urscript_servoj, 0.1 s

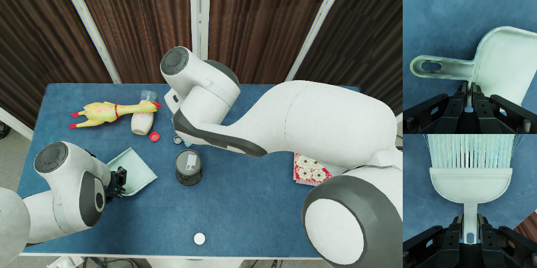R joints -10 45 40 -98 -56 124 -110, 638 -35 71, 16 -25 -95, 85 53 0, 19. L joints 14 5 -17 -160 -20 164 -85, 365 231 37, -2 -12 -99, 84 -54 5, 6. Camera 221 -31 873, 38 3 -93, 4 -100 -1
servoj([-0.1810, 0.7881, 0.6902, -1.7088, -0.9828, 2.1638, -1.9170]) # right
rq_move(197) # right
servoj([0.2479, 0.0948, -0.2932, -2.7992, -0.3479, 2.8633, -1.4881]) # left
rq_move(237) # left

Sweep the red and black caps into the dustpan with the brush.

servoj([-0.1545, 0.8305, 0.6976, -1.6615, -1.0193, 2.1827, -2.0458]) # right
rq_move(255) # right
rq_move(254) # left
